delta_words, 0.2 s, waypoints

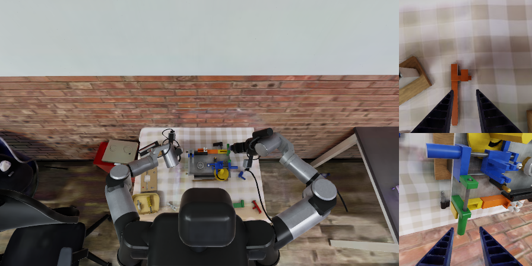R 182 1053 423, -43 88 18, -90 -40 -18, 38. L -162 1221 491, -3 87 50, 100 3 0, 33. Camera 1296, 0 89 45, 100 0 0

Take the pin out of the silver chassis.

R down 3 away 10 cw 4 tipleft 2 open 1 L right 0 close 1
